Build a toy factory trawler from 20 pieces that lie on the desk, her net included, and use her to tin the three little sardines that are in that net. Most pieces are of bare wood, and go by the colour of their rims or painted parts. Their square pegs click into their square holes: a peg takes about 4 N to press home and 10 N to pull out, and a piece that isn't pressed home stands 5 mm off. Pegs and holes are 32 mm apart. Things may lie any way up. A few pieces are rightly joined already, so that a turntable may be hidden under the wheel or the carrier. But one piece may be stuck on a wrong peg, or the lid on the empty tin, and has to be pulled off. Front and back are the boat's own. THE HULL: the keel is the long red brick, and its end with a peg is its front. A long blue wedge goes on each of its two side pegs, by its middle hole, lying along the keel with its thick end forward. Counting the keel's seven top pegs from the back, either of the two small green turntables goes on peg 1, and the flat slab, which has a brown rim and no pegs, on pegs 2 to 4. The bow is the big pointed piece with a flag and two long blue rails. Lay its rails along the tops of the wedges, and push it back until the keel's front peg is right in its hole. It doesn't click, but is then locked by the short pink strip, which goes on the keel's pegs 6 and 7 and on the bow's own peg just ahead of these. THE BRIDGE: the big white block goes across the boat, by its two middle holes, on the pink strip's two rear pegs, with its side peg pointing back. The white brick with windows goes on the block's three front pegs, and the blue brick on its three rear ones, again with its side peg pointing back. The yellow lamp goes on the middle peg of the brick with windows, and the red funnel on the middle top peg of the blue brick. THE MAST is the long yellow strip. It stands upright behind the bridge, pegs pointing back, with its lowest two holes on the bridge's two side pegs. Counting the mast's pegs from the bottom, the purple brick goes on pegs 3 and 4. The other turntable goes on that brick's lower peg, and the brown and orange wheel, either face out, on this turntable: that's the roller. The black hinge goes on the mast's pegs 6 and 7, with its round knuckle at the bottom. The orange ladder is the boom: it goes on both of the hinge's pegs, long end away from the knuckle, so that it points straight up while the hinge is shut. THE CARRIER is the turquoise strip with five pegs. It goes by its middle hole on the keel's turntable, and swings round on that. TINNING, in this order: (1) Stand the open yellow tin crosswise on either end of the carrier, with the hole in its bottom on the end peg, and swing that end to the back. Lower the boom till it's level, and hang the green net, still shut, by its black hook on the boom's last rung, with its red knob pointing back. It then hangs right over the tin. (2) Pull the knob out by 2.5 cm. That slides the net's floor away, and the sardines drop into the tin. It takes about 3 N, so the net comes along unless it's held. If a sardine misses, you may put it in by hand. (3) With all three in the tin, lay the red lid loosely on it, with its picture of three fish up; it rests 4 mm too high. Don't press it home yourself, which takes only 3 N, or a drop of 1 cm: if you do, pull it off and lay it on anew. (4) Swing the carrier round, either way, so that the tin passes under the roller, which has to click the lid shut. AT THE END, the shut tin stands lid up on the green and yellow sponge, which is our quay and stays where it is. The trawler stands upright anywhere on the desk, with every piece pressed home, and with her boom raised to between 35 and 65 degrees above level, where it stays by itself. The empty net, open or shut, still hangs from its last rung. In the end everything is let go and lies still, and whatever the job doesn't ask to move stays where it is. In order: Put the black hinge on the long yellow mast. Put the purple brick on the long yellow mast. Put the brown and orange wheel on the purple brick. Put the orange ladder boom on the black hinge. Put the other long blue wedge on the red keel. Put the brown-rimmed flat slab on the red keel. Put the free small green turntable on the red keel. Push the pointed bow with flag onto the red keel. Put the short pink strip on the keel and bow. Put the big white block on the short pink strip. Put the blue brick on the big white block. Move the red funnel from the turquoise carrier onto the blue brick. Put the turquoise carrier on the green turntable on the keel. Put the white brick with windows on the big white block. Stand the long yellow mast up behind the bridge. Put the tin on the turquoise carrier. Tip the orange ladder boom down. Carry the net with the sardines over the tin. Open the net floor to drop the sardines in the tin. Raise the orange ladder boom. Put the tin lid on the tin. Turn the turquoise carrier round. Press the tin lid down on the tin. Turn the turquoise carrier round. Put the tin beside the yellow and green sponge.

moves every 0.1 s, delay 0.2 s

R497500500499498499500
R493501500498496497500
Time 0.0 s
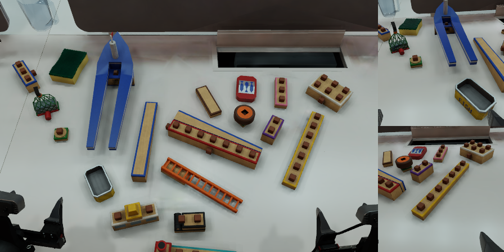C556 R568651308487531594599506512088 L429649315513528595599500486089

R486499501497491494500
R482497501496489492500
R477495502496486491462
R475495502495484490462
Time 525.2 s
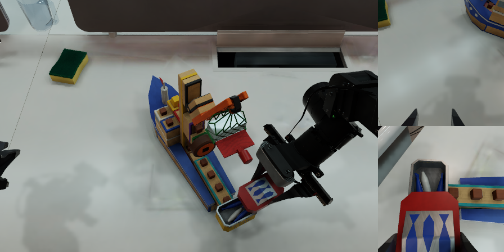C556 R533651317440574470451495587053 L420634331539564566586501449027

R497496495495503503490
R497496494495502503490
R497497494495502503490
R497497494495502503490
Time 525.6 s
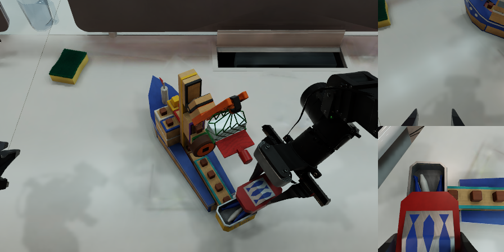C556 R532651317440574470452496588053 L420634331539564566586501449027

R497497494496502503490
R497496495496502503490
R497496495496501503490
R497496495496501503490
R497496495496501503490
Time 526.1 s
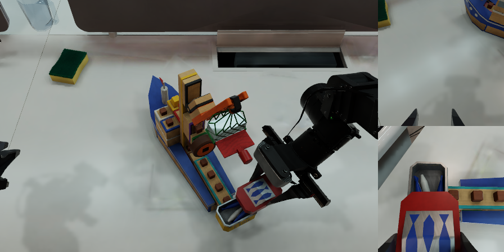C556 R532651317440574470452496588053 L420634331539564566586501449027

R497496495496501503490
R497496495496501503490
R497497494495501503490
R497497494495502503490
R497497494495502503490
R497497495496501503490
R497497495496501503490
R497497495496501503490
R497497495496501503490
R497497495496501503490
R497497495496501503490
R497497495496501503490
R497497495496501503490
R498498495496501502490
R499499496497501501490
R500500498
hold
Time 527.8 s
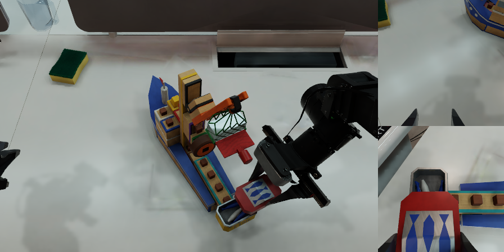C556 R532650316438572469453497588053 L420634331539564566586501449027

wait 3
R494501496
R490501494
R485501493
R485500494
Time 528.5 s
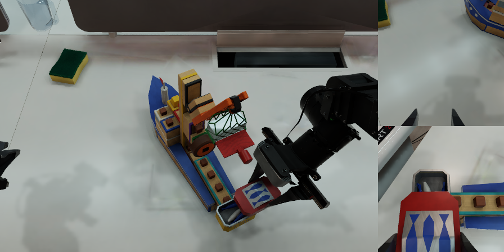C556 R530651314438571467453500588053 L420634331539564566586501449027

R488500496
R490499497
R491498497501501501490
R491498497
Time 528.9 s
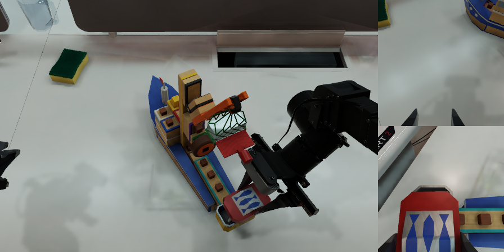C556 R526651312438571467453500588053 L420634331539564566586501449027

R491498498
R494498500
R495499499
R494499499
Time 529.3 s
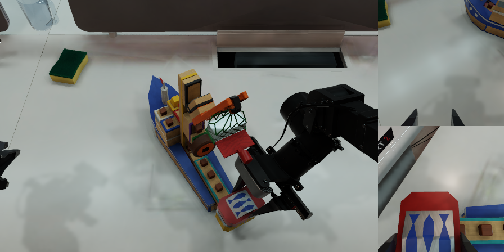C556 R523651311437571467453500588053 L420634331539564566586501449027

R496499499
R499499501
hold
hold
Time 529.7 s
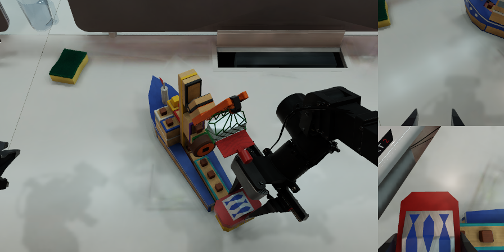C556 R522651310437571467454500589053 L420634331539564566586501449027

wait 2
R499500500502500499490
R499501500503500497490
R499503500503500497490
R501506501
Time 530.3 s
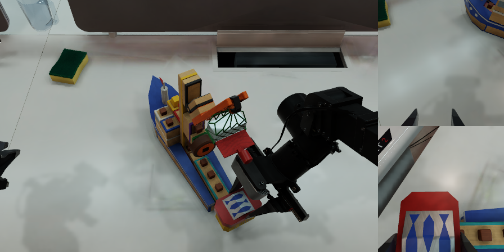C556 R522651310437571469454498589053 L420634331539564566586501449027

R502507501
R502506501
R501506501
R501506501
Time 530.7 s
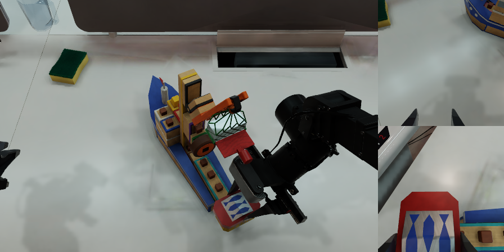C556 R521652310438572470454497589053 L420634331539564566586501449027

R501505501
R501504501
R502504501
R502504500
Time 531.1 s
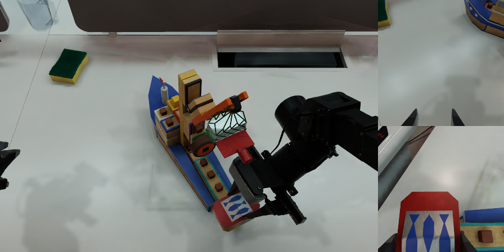C556 R521653310438572470454497589053 L420634331539564566586501449027

R501504500
R501503501
R501503501
R501503500
R501503500
R502503501
R502503501
R501503501
R501503500
R502503500
R502503501
R501503501
R501503501
R501503501
R501503501
R502503501
R501501501
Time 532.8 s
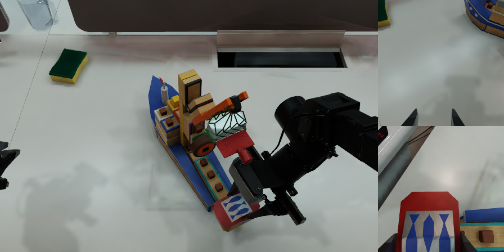C556 R521653310438573470454497589053 L420634331539564566586501449028

hold
hold
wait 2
R500501500499500500521
R500501499499500500521
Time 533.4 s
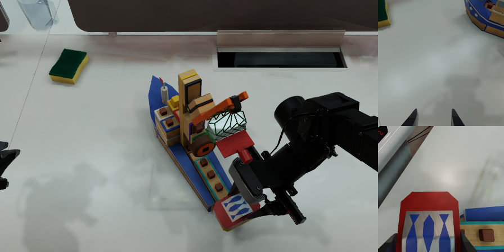C556 R522654311439573470454497589053 L420634331539564566586501449028

R500500499500500500518
hold
hold
hold
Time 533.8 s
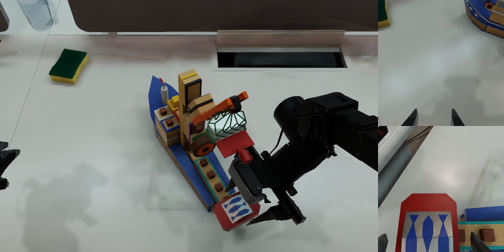C556 R522654311439573470454498589072 L420634331539564566586501449028

hold
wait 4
R506498504
R512495507
R523492512
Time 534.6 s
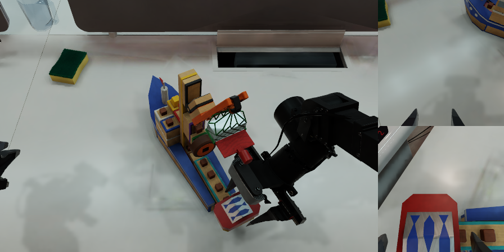C556 R522653310439573470454498589072 L420634331539564566586501449028

R530491514
R524494510
R523493495502501498500
R526490483505503496500
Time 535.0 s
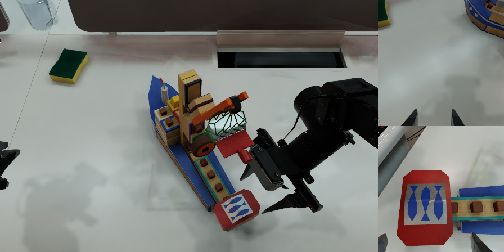C556 R530650316438573472455497589072 L420634331539564566586501449028

R527488482506504496500
R520490479509506494460
R514492473512509492460
R506492475514512491460
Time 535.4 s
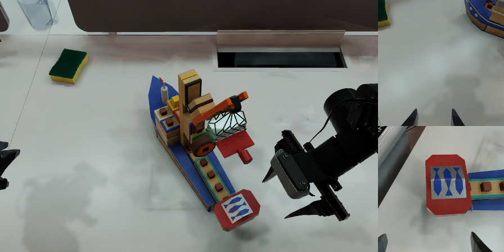C556 R539646309440578481460492591059 L420634331539564566586501449028

R500494479514513491460
R495497484514513491472
R493498486514514491489
R489500489514515492500
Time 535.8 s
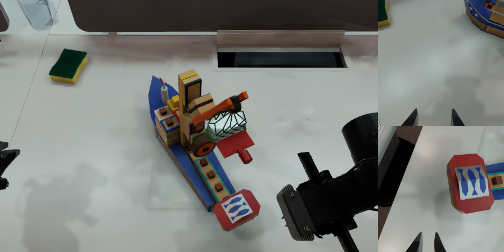C556 R539643298449586504470478593000 L420634331539564566586501449028

R487501491514516492500
R484502495515516492500
R482502497515517492500
R480503501516518493500
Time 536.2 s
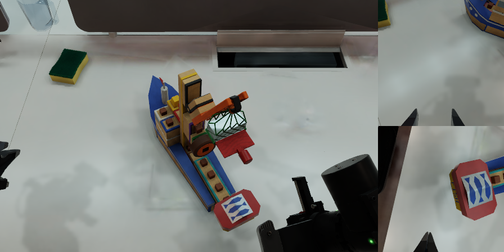C556 R534644291461588526479464591000 L420634331539564566586501449028

R478503503516518494500
R475505507517518494500
R472506510517518494500
R469507516517516495500
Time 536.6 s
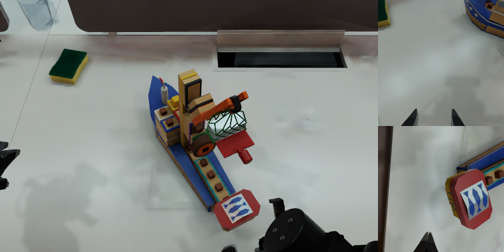C556 R525647289477585547487450586000 L420634331539564566586501449028

R467507521516515496500
R473505519513512498500
R475506521511509499500
R476508525510507499500
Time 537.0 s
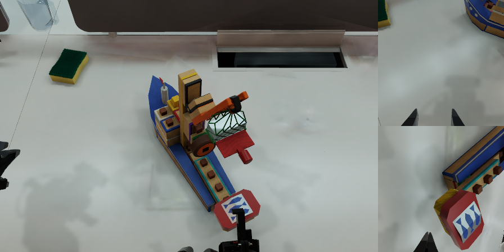C556 R515651293492579561494439579000 L420634331539564566586501449028

R476509526509506499500
R485503518507504500500
R493502517506503500500
R497504519505502500500
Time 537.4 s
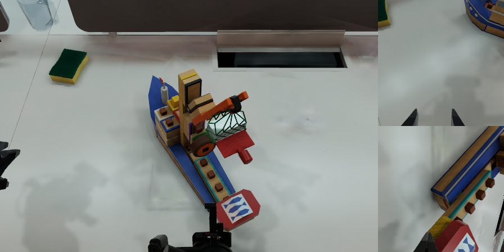C556 R507656299499574567497433574000 L420634331539564566586501449028

R497506520505501500500
R497505516504501500500
R497503512503501500500
R498502510503500500500
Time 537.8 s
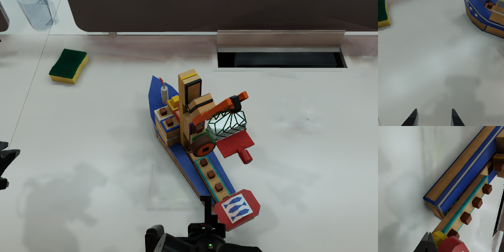C556 R506658304500572569499431572000 L420634331539564566586501449028

R499502510
R499504510
R499504509
R499503504
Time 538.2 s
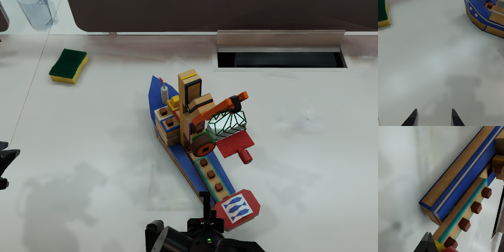C556 R506660307500571570499430571000 L420634331539564566586501449028

R499502500500500500500
hold
hold
R499499502
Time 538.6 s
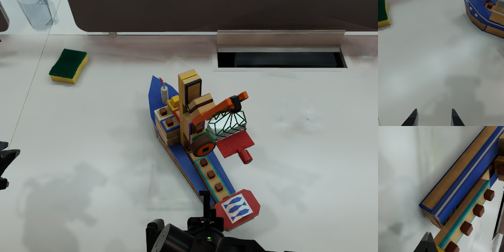C556 R506661308499572570498430572000 L420634331539564566586501449028

R499499502
R499498502
R500498502
R500498502
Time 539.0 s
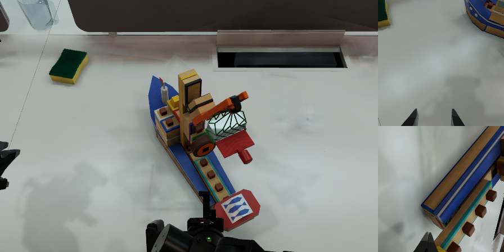C556 R506662308500572570498430572000 L420634331539564566586501449028

R500499502
R500499502
R500499502
R500498502
R500498502
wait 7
R502500500501498500500
R503500499501496499500
R505500498501493499500
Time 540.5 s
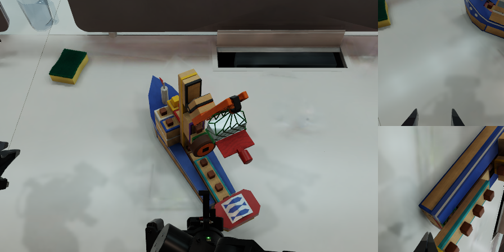C556 R506661308500571570498430571000 L420634331539564566586501449028

R505500498500491499500
R507500497499490500500
R508501496499489500500
R515501496499490500500
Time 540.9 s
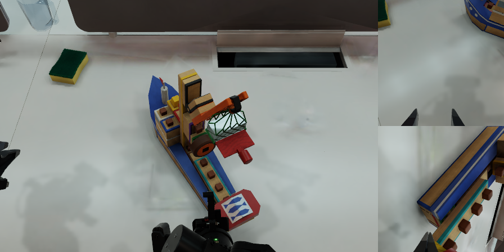C556 R508661308495570571492429570000 L420634331539564566586501449028

R520502496499490500500
R523501499499491500500
R522501502499491500500
R521501506500494500500
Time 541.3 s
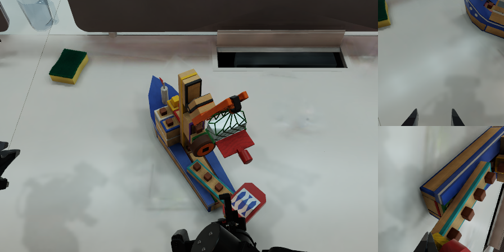C556 R516661307488570570485429569000 L420634331539564566586501449028

R520502508500496500500
R518501511
R516501514
R513501515499497500500
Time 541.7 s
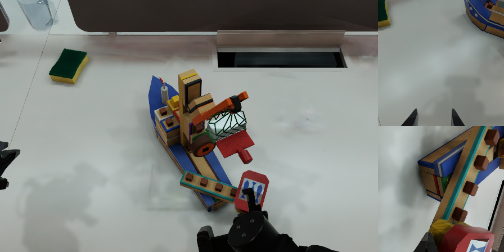C556 R525661310485570570482429568000 L420634331539564566586501449028

R509501514499497500500
R505501511500496501500
R502500510500496501500
R501500509500496501500
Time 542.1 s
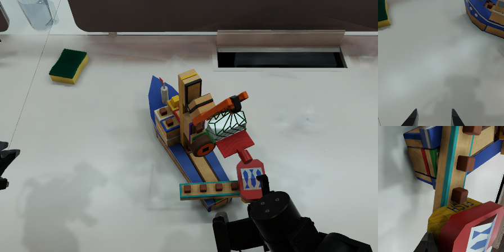C556 R531661316485571569482429568000 L420634331539564566586501449028

R500501507499497501500
R497500504
R496499501
R496499500
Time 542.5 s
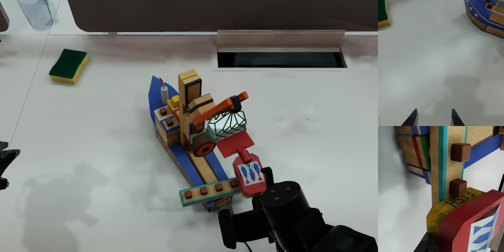C556 R533661319484571569480429568000 L420634331539564566586501449028

R496499498500500501500
R496498496500501501500
R497498494500503501500
R498498493499505501500
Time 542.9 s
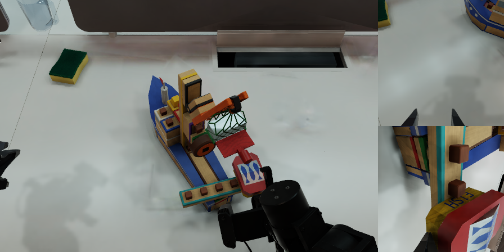C556 R532661319484570569481429568000 L420634331539564566586501449028

R498498494499505501500
R499499495499504501500
R499500496
R499500498
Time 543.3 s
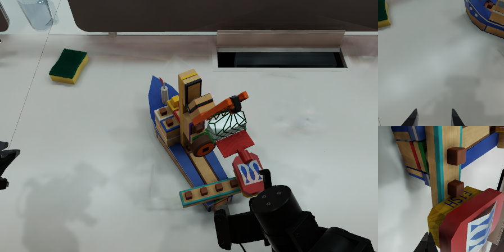C556 R532660317488570570485429569000 L420634331539564566586501449028

hold
hold
hold
hold
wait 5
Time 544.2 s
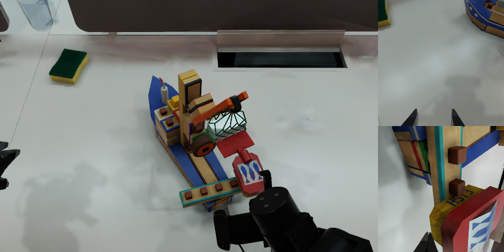C556 R532660317489571570486429569000 L420634331539564566586501449028

hold
R501494495
R502488490
R498483480
R495481473499503499500
